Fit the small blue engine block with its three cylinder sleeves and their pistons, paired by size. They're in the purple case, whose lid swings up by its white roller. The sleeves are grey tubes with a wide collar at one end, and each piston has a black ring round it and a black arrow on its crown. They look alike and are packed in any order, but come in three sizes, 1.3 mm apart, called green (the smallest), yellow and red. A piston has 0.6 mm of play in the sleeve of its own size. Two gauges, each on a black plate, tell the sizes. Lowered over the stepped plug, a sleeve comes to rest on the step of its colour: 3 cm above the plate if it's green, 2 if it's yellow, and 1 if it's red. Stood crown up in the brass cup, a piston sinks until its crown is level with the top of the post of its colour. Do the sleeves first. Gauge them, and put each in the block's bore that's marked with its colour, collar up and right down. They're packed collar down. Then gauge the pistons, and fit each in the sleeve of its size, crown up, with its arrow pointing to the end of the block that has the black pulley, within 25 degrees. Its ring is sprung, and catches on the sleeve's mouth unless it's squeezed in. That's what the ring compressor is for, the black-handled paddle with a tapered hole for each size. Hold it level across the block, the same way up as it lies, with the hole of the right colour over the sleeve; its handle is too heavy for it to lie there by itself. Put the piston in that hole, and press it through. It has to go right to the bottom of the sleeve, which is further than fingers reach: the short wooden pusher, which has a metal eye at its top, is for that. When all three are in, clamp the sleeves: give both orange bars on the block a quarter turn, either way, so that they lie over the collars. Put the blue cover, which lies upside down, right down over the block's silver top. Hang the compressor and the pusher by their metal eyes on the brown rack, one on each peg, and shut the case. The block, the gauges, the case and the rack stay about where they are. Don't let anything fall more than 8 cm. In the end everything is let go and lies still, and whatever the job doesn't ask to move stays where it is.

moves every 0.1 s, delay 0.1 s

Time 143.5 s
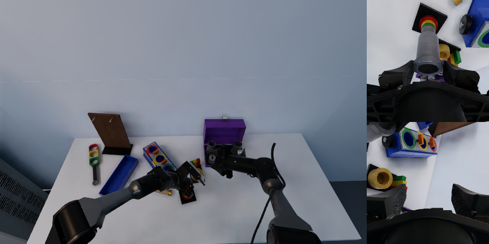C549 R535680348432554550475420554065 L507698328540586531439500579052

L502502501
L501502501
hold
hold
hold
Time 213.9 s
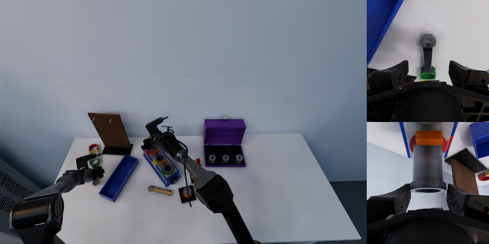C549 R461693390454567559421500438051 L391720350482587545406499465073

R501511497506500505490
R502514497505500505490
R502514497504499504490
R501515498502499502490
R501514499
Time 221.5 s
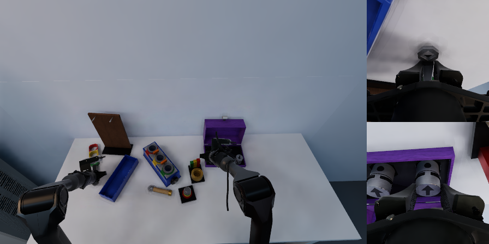C549 R545718379506583556400502509034 L390730352481587546407499464018

R500500500500500500491 L500500500500500500483
R500500500500500500491 L500500500500500500483
R500492500 L499495501
R500485501 L499490501
R498476499500499499490 L500481499500501501490
R495467497500498500490 L501472496500502502490
R481465483496491500490 L510463485501506503490
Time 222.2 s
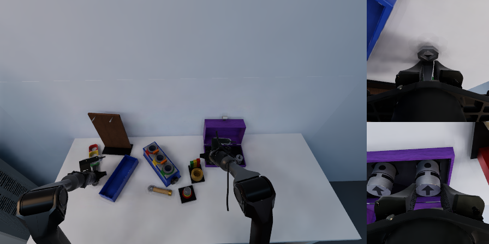C549 R545716379507584554400503508034 L390728350482588544406498465018

R466466470493483501490 L519456476503510503490
R452475457489475501490 L534451469504519505490
R444483450487469501490 L544449466504525505490
R448488457490469500490 L552451473504532505490
R454489466495471500490 L556454480504535504490
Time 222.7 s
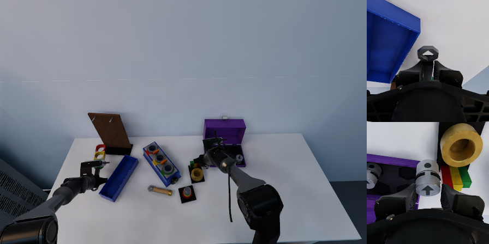C549 R531708366495591542402503481034 L402713338487588546401493487018

R469495481499481500490 L557460492503537503490
R483501491500490500490 L557464500503538502490
R492501497500496501490 L556467511502538500490
R494499499 L556468519503538499490
R495498500 L555474526503538497490
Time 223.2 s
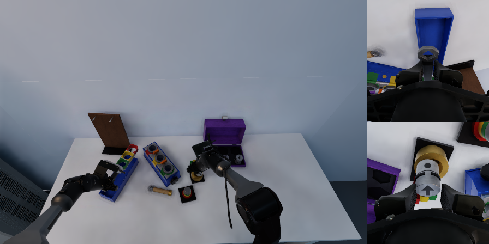C549 R522709360488593536408503460034 L426701335513589544411490545018

R495498500 L554481530501538496490
R495498501 L548489532500534495490
R496498501 L542494531500531494490
R496498501 L530499524500522494490
R496498501 L521500517500515494490
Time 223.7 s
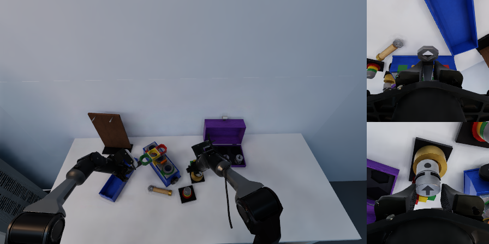C549 R521709359487593536408502460034 L440701345533589531438496578018

R497498501 L513496510501507495490
R498498500 L508491507502503496490
R499498501 L506488506503501497490
R500499501 L505487506503501497490
L505487506503500497490
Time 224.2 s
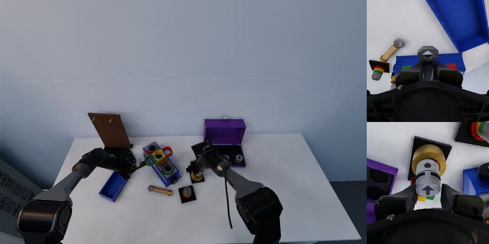C549 R521709359486592536408502460034 L443703347538589526445499584018

L505487505503500497490
L504489504502500497490
L503492502
L501495501
L500497501
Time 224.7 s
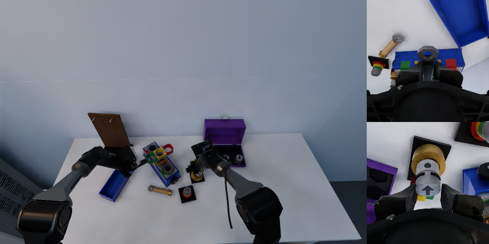C549 R521709360486592536408502460034 L444701349540587527445499584018

L500498500
L500498500
hold
hold
hold
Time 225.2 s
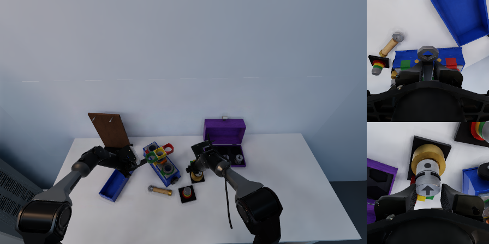C549 R521709360486592536408502460034 L444701349540587528446499584018

hold
R500501500
R499503501500500501490
R500505501
R500507500500501502490
R501510500
R502512501
R503512501
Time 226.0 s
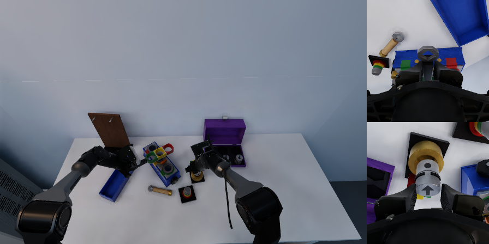C549 R519709360484591538408500460034 L444701349540587527446499584018

R503511501499500500490
R504510498504501502490
R506509496509501503490
R506509495511501504490
R504508496512501505490
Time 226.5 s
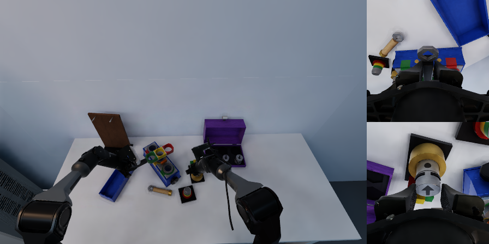C549 R520713360481588544408500460034 L444701349540587527446499584018

R503507497508500503490
R502507498504500502490
R502507498
R502508498
R501510499
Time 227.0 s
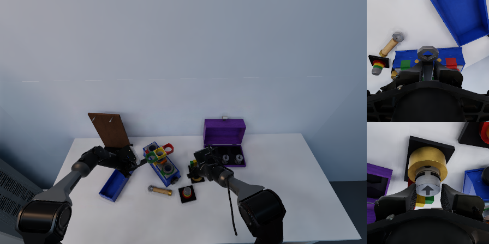C549 R520714359477583551409500459034 L444701349540587527446499584018

R501512499
R501513499
R500500500500500500490
hold
hold
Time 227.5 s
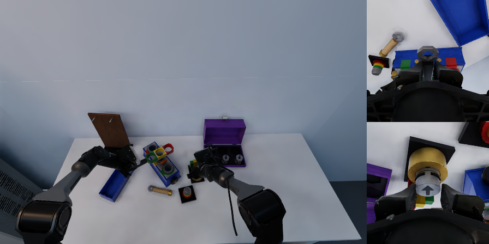C549 R520714359477582552409500459034 L444701349540587527446499584018

hold
R500502500499500500514 L501500498500497500490
R500502500500500500513 L502500495501494500490
R501502499503500500508 L502500493500492500490
R502503498506500500500 L502503493499492500490
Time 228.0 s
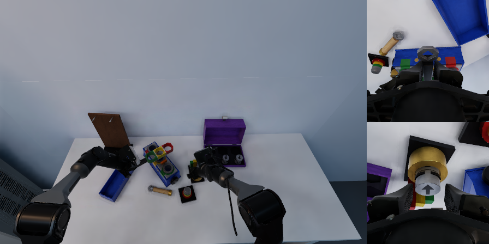C549 R520714360477582552409500459045 L445699348540587529443499582018

R502503497506500500500 L501504495499495501490
R501502497503500500500 L499505497500497502490
R500499498 L499505498
R501499498 L499505499
R501499498 L499505499
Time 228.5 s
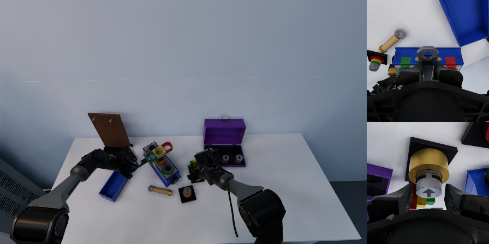C549 R521715359477580556408501460045 L445699347539587531439499579018

R501499498 L498505499
R501500498 L499504499
L499503499
hold
hold
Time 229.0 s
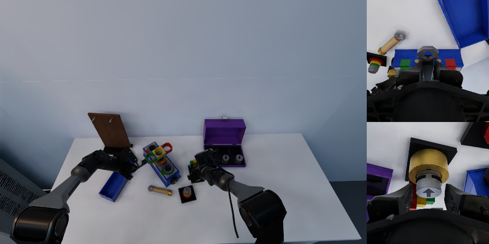C549 R521715359476579556408501460045 L445700346537587531438498579018

hold
hold
R500500500500500500479
R500500500500500500479
R500500500500500500488
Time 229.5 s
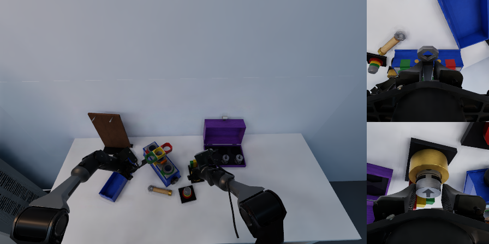C549 R521715359476579556409502459035 L445700346537587531438498579018

R500500500500500500491
R500500500500500500491
R500500500500500500491
R499493500 L500503501
R499487501 L500507501
R499479501 L501510501
R499473501 L501513501
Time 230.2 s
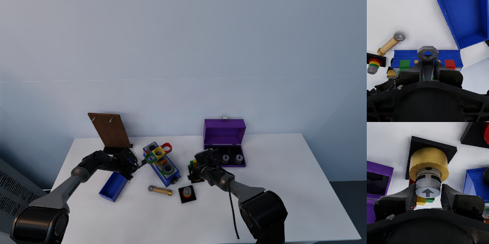C549 R521713359476579556409502459035 L445701346537587532438498578018

R490465504502498501490 L502514500
R480460508504496502490 L503515500
R461456515505493502490 L503515500
R446454519505490502490 L503515500
R436457522503490501490 L502511500
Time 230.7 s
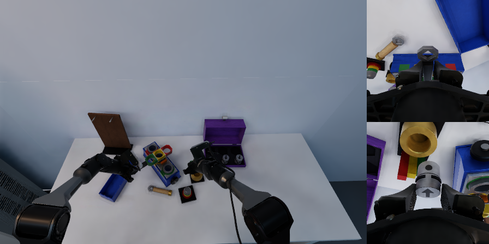C549 R512699361472577558411502454035 L445705346537587532438497579018

R433465523501490499490 L502507500
R433474524498492497490 L502504500
R433479524497493496490 L502504500
R444491521495495495490 L502504500
R455502516494497495490 L502504500
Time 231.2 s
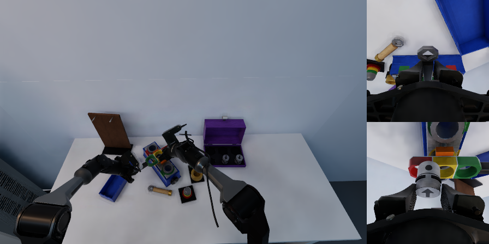C549 R479685371464576553420504441035 L445707346537587532438497578018

R476512510494500495490 L501503500
R490518506495501495490 L501502500
R499513503497502497490
R501505503
R501499503
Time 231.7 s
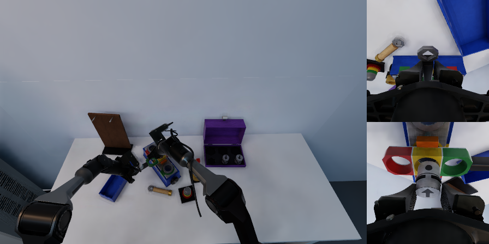C549 R472691373468581548421504439035 L445708346537587531438498578018

R501497502
R500497502
R501497502
R500498502
hold
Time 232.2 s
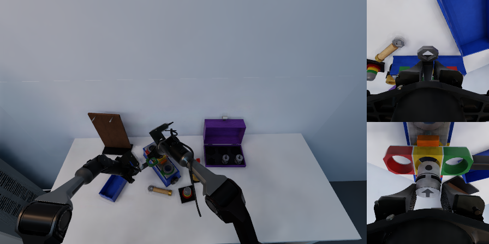C549 R473690374468581549420504440035 L445708346537587531438498578018

hold
hold
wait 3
R500503501499500500490 L500500500499500499490
R500506501498500499490 L500500500498500499490
R501508501496500499490 L499499500497500498490
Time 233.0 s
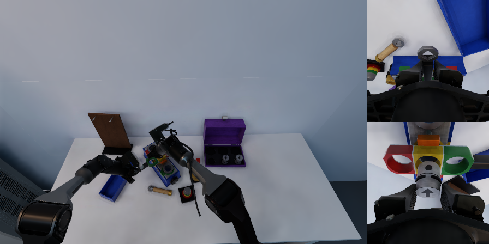C549 R472691374469582548420505440035 L446708346537587531438499578018

R501508501496500499490 L499499500497500498490
R501508501497500499490 L500498500497500498490
R501508502497500500490 L499498501497500498490
R501508502496500499490 L499498501497500498490
R501506501497500500490 L499498500498500498490
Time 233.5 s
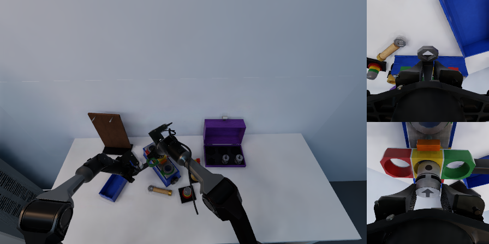C549 R472694374471584546420505440035 L446708346539588528439502579018

R502506501497500499490 L499499500498499498490
R502507502497500499490 L499498500498499498490
R501508501496500499490 L499498501498499498490
R502509501496500499490
R502510501497500500490
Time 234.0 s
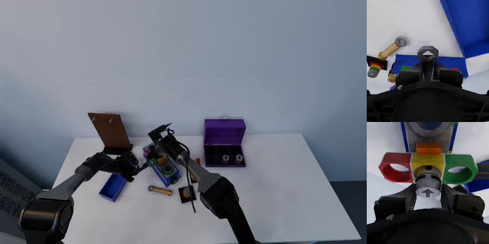C549 R472697375473586543420505440035 L446708346541587526438505579018

R502507501
R501506501 L499500501
R500506501 L499500502
R500506501 L498500503
R500506501501500502490 L498500503502500501490
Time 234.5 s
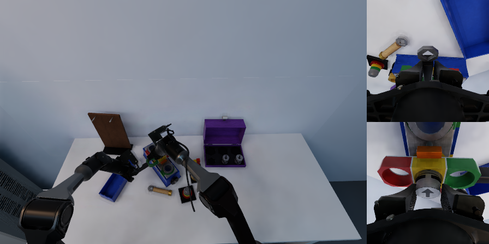C549 R472699375474587542420505440035 L446708346542587525439506579018

R500506501504500505490 L499501502504500503490
R501506499507500507490 L499502501505500504490
R501506498508500507490 L499503500505500504490
R502506497507501507490 L499503500505500504490
R501503497504501505490 L499502500504500503490
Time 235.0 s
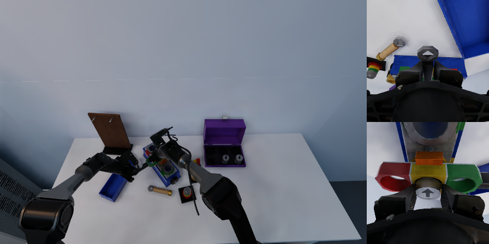C549 R472702375467581549420504440035 L445708347540587528438503579018

R501501498502500503490 L499501499503500503490
R500501498 L499501499502500502490
R500501498
R500501498
R501501498
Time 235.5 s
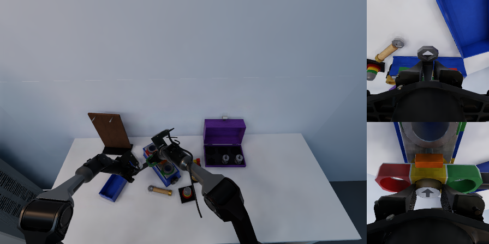C549 R472702375466579550420504440035 L445709347538587530438500579018

hold
hold
hold
hold
R500501499499500499514
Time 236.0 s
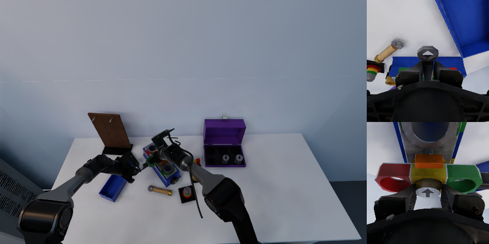C549 R472702375465579551420503440035 L445709347538587531438499579018

R500501499499501499511
R500501499499501499506
hold
hold
hold
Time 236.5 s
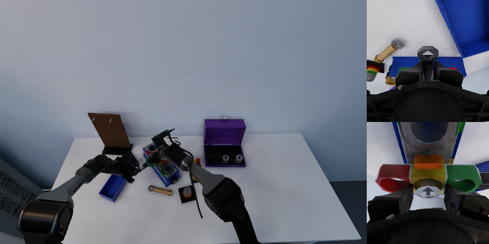C549 R473702374466579550420503441044 L445709347538587531438499579018

R500495502498500499500
R500490503497501498500
R500488502496501498500
R500490502495501498500
R500497501496501499500
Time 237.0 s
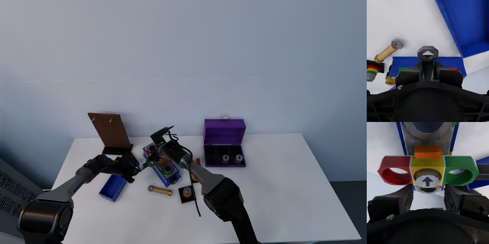C549 R472697375468581548419503441044 L445709347538587531438499579018

R501502501
R501505501
R501505502
R501504502
R501502502
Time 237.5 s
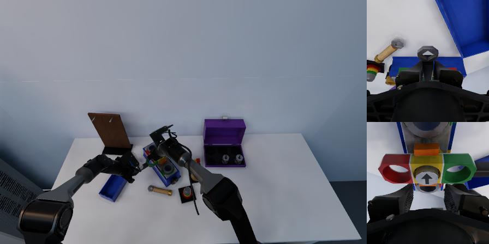C549 R472697375469583546419502441044 L445709347538587531438499579018

R502501502
R501500502
hold
hold
hold
R500502501500500500460
